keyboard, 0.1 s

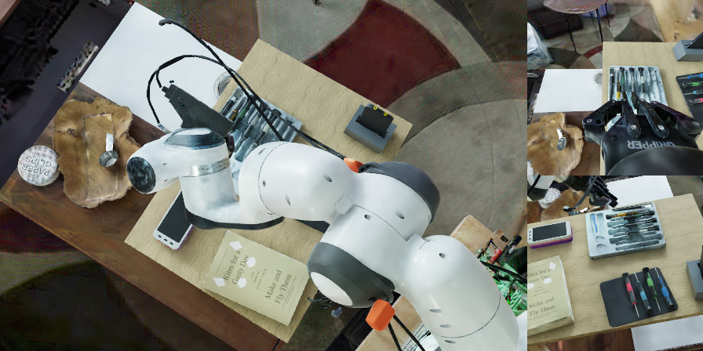R -90 1319 429, 37 78 51, 82 -2 -57, 17. Camera 1643, 0 97 24, 100 0 0

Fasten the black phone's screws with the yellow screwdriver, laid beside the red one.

> a3 f5 i1 x1
